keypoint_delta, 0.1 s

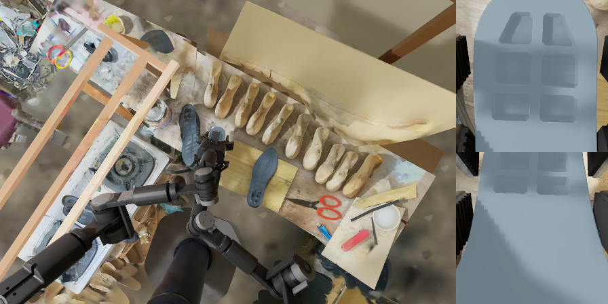R -48 1250 77, 17 55 82, 98 0 -20, 63. L -39 1251 120, 9 90 42, 98 0 -21, 69. Camera 1364, 0 100 5, 100 0 0

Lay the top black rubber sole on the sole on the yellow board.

R500500500510500498490500502 L500497500506501500495501502
